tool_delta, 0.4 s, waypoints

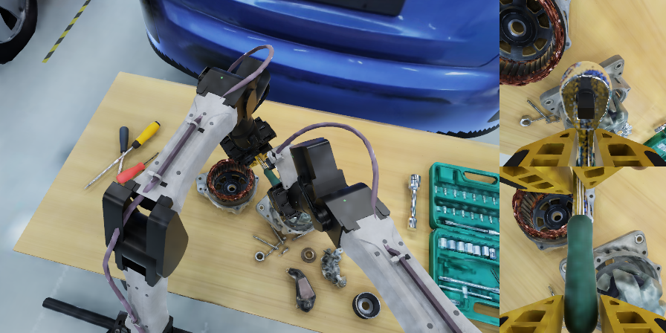R 69 632 285, -30 82 48, 86 2 51, 23. L 17 632 365, 27 96 4, 82 -25 51, 10. Camera 824, 0 88 48, 100 0 0

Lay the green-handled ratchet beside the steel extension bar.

R499502499499499501477 L501499494500502501490
